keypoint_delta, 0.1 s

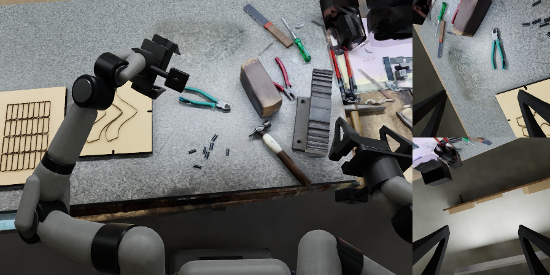R 273 640 275, -4 36 93, -96 -28 7, 89. L -103 795 496, 44 83 34, -41 52 -75, 89. Camera 1068, -1 93 37, 100 2 0

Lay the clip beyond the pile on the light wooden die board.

L542518500483501477493522483
